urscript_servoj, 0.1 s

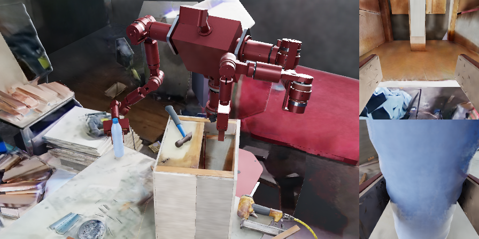R joints 124 -96 -15 -56 64 99 -133, 285 -388 104, 76 61 -21, 62 -78 -1, 53. L joints -51 67 0 -93 -105 95 0, 428 261 475, 1 -1 -100, -94 -33 -1, 64. Camera 1680 739 1450, -73 -39 -56, -47 88 0
servoj([2.1645, -1.6746, -0.2628, -0.9818, 1.1224, 1.7254, -2.3273]) # right
rq_move(74) # right
servoj([-0.8818, 1.1700, -0.0066, -1.6165, -1.8294, 1.6644, 0.0032]) # left
rq_move(33) # left

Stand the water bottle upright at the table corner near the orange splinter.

servoj([2.1642, -1.6742, -0.2626, -0.9753, 1.1201, 1.7170, -2.3417]) # right
rq_move(213) # right
rq_move(38) # left
